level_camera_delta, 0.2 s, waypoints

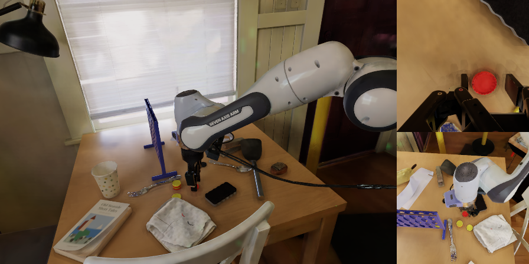R -48 576 686, 2 100 -1, -21 -1 -98, 50. Camera 595, -3 47 88, 100 7 0

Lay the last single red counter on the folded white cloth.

R493507502501500502499
